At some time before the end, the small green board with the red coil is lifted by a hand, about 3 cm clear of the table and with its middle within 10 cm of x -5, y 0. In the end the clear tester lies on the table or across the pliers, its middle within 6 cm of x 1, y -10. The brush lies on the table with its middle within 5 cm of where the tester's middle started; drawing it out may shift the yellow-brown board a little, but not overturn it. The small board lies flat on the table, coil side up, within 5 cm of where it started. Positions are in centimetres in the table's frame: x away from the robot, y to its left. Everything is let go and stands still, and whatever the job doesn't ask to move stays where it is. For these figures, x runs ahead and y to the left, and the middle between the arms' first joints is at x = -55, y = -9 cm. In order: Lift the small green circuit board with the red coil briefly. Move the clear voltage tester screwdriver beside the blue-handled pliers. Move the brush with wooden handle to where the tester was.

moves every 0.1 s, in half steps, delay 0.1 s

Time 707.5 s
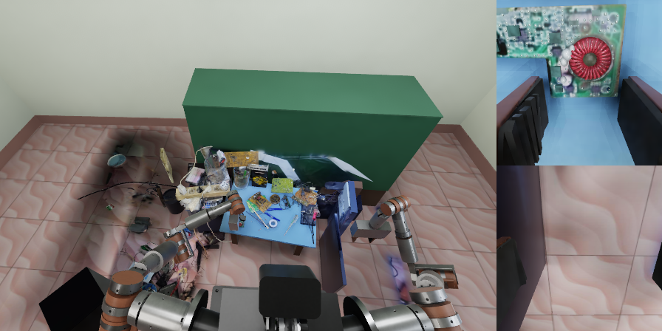C551 R633786363500600498600500495072e667760314 L479808396501600500493500400037e415749355

L500500500500500500491
L500496498500500500491
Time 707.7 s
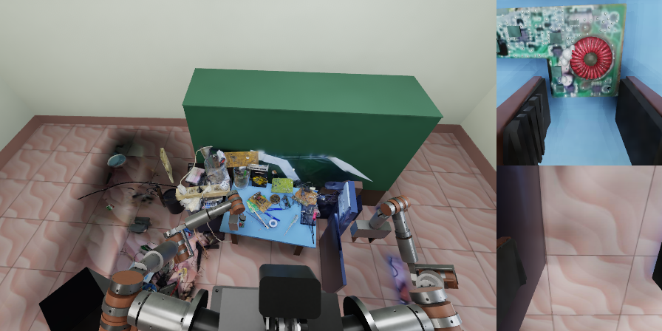C551 R633786363500600498600500495072e667760314 L479808396501600500493500400035e415749355

L500490498500500500495
L500476500500500500495
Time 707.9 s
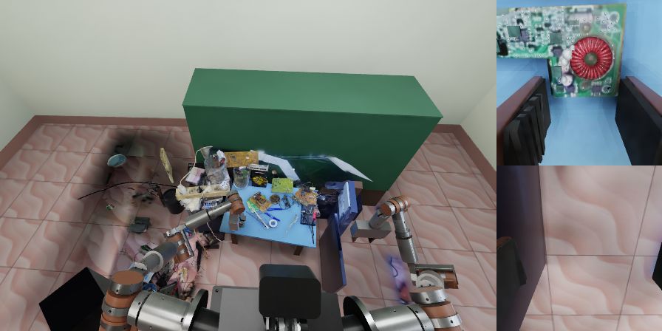C551 R633786363500600498600500495072e667760314 L479808395501600500492500400035e415749355

L500464500500500500495
L500460500500500500506
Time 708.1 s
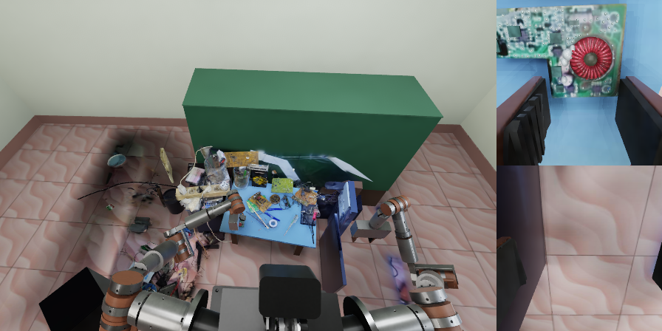C551 R633786363500600498600500495072e667760314 L479805395501600500492500400035e415748355

L500460502
L502476502
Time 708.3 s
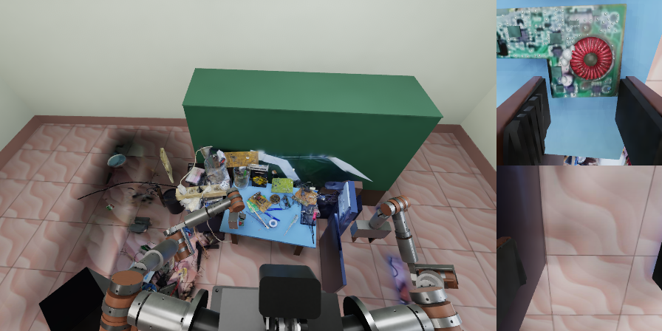C551 R633786363500600498600500495072e667760314 L479801395500600500492500400035e415747356

L502494502
hold
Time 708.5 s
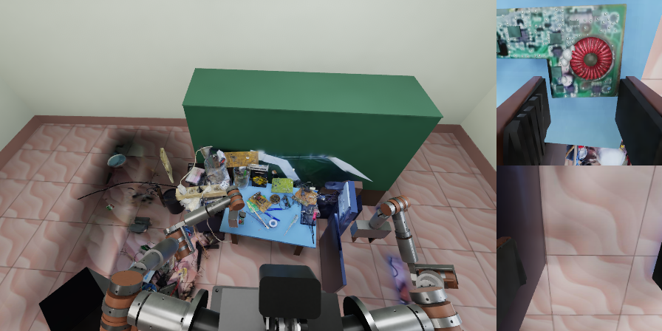C551 R633786363500600498600500495072e667760314 L479798395501600500492500400035e415746357

hold
L500518500
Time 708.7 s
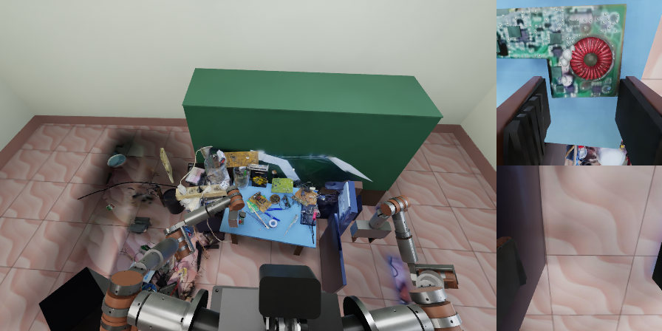C551 R633786363500600498600500495072e667760314 L479798395501600500492500400035e415746357

L500536500
L498540498
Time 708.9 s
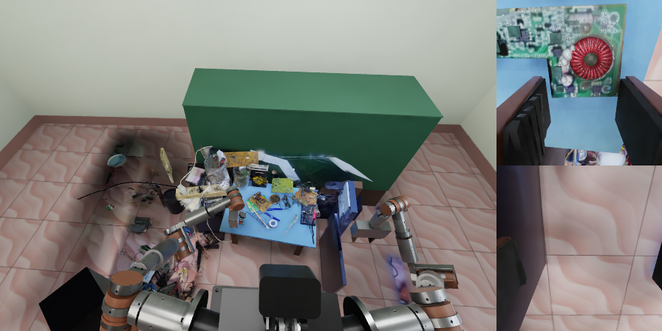C551 R633786363500600498600500495072e667760314 L480801395501600500493500400035e415747356

L500536498
L500524498
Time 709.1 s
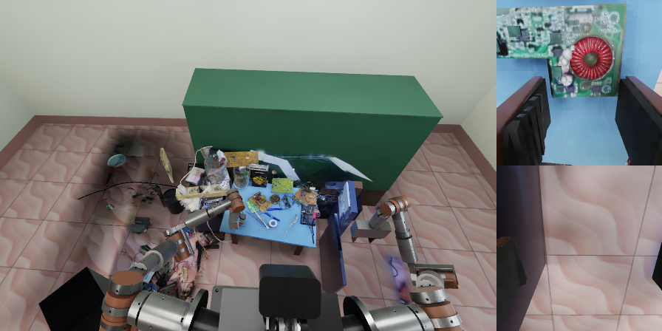C551 R633786363500600498600500495072e667760314 L479805395501600500493500400035e415748355

L498516500
L500508500500500500514
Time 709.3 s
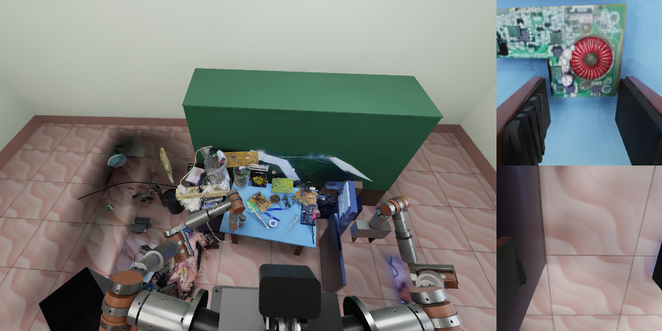C551 R633786363500600498600500495072e667760314 L479807395501600500493500400035e415749355

L500502500500500500509
hold
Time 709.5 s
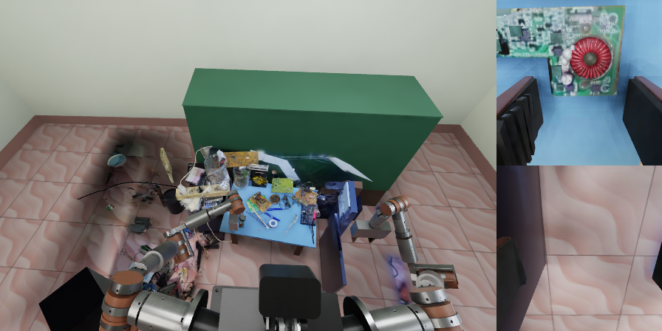C551 R633786363500600498600500495072e667760314 L479808395501600500493500400045e415749355

hold
hold
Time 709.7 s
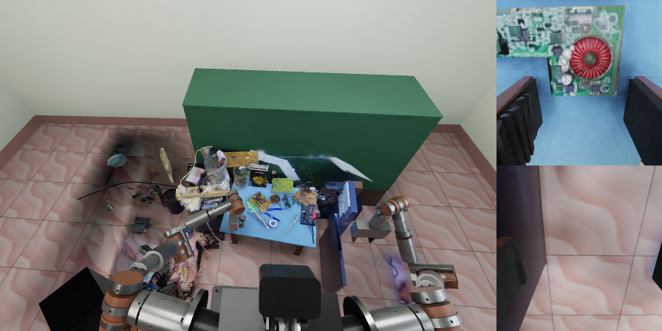C551 R633786363500600498600500495072e667760314 L479808395501600500493500400045e415749355

hold
R494480500500500500494 L500482500
R488460501500500500494 L500462500
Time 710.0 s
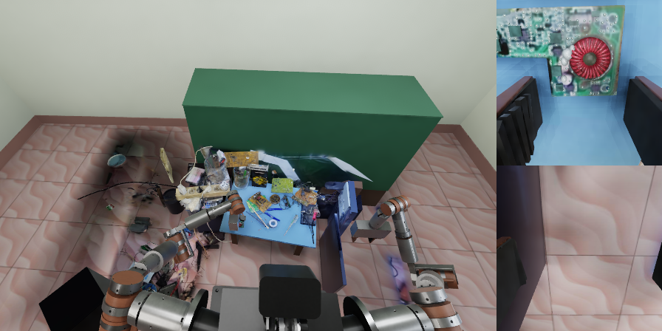C551 R633786363500600497600500495070e667759315 L479807395500600500493500400045e415749355

R474430505502500500487e501458556 L494446498
R464408506502500500489e512432574 L486440493
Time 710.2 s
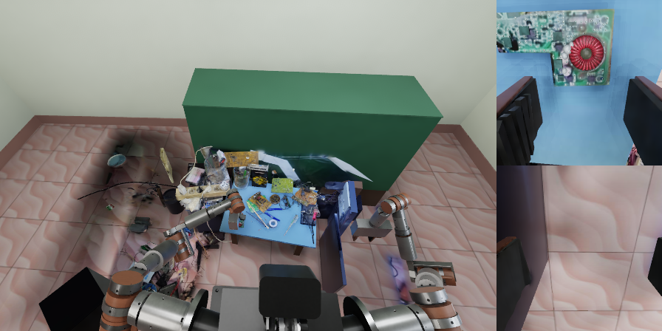C551 R631780363500600497600500494063e666757319 L479803395500600500492500400045e415748356

R437410515502506494486 L461442482
R407424521501514488489 L441446471
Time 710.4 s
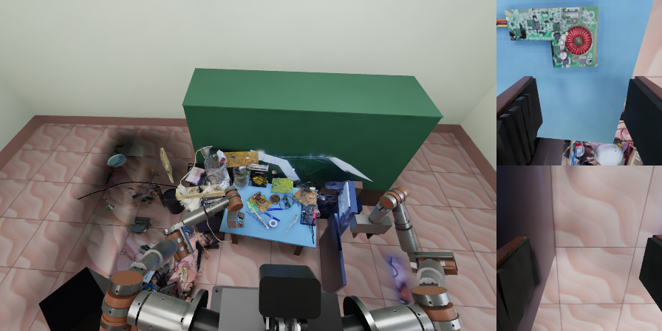C551 R626771363500600497600499493054e666750327 L477796393501600500492500400045e412747356

R385452524503518484491e429424600 L437456471
R377474526505522482493e402440587 L441464471
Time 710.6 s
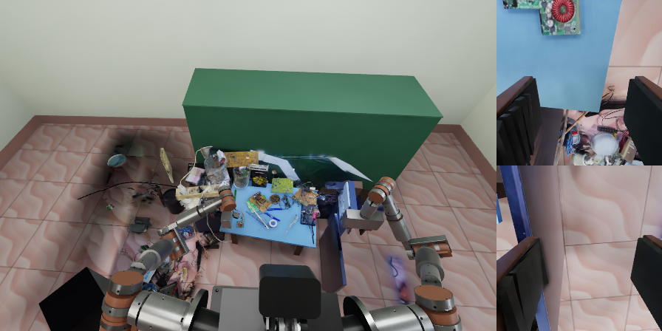C551 R615765365505600497599494485046e660742337 L470791390501600500492500400045e407747356

R373488532503522480492 L455474478
R374494536503522480494 L469482485
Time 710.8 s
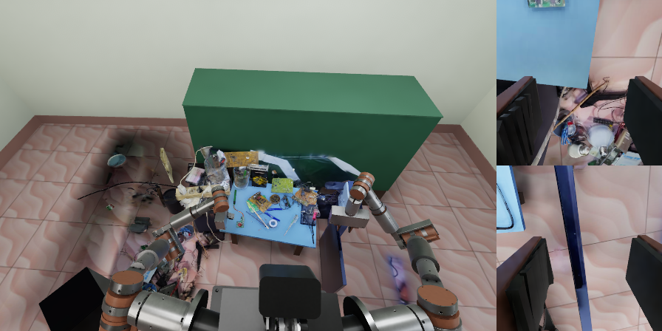C551 R603763368512599497596487476040e649737345 L464787387501600500492500400045e402747356

R378510548501520484500 L486492493
R387522560497518486500e390448535 L496498498
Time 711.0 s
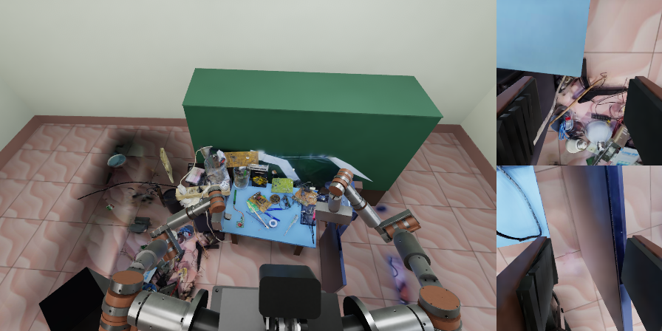C551 R590764373519598496592481467036e635734351 L462785386501600500492500400045e400748355

R399534569495518486500e397440529
R408538577497518486500
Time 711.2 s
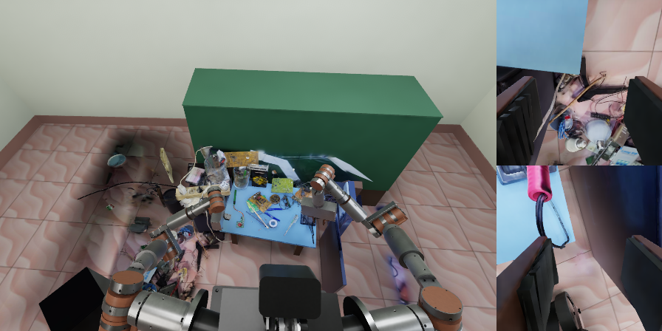C551 R578767380524597493589475461036e623729354 L461785386501600500492500400045e400748355

R408542577495518486500
R407542575495516488500
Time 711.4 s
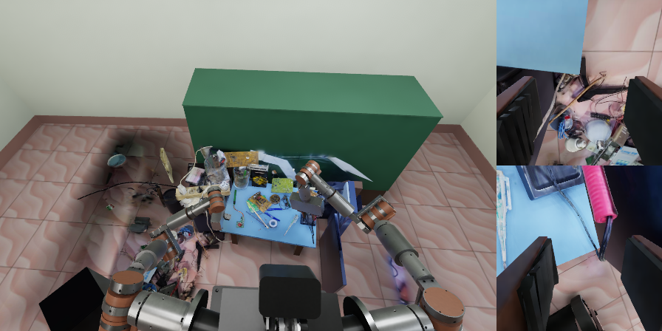C551 R569772388528595490584471455036e611723356 L461785386501600500492500400045e400748355

R415554568495516488500
R426568544504512494500
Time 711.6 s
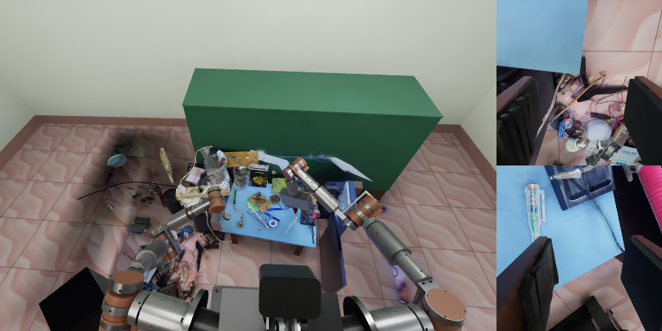C551 R560777397531594487580467451036e595714355 L461785386501600500492500400045e400748355

R457544524504510496500e362440455
R484514501e424488470
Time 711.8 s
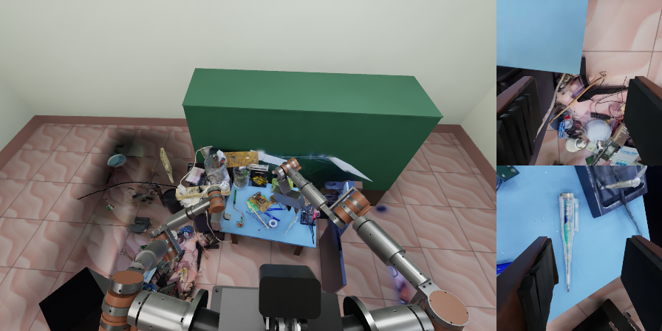C551 R554783402532594488578467446036e581704352 L461785386501600500492500400045e400748355

R494502500e461518484
R494502498e469522485
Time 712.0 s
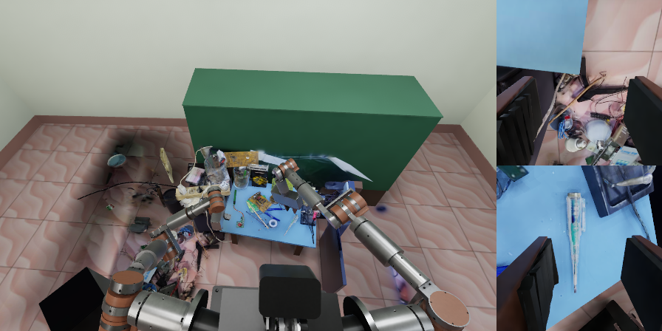C551 R553784402532594489577467445036e576701350 L461785386501600500492500400045e400748355

R496502498e471516487
R496502498e475510489
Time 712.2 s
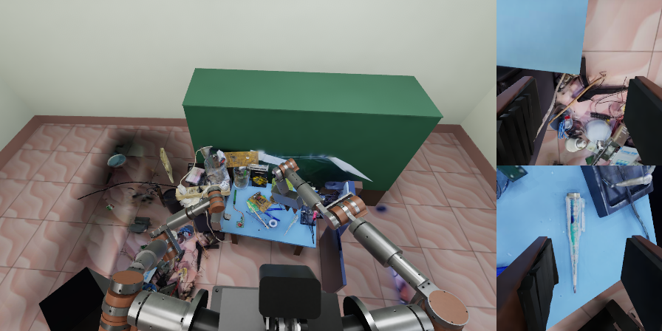C551 R553784403532594488577467445036e575702350 L461785386501600500492500400045e400748355

R496502498e477506489
R496502500e480506491
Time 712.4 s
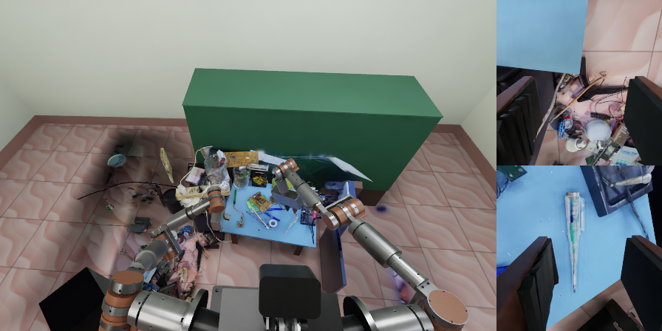C551 R553784402533594488577466445036e575703350 L461785386501600500492500400045e400748355

Re482506491
Re484504493
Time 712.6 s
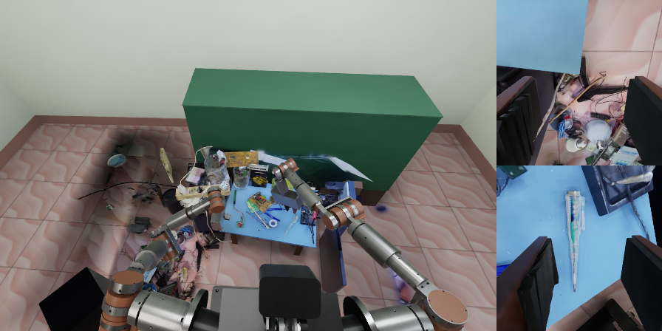C551 R553784402532594488577466445036e574703349 L461785386501600500492500400045e400748355

Re486502495
hold
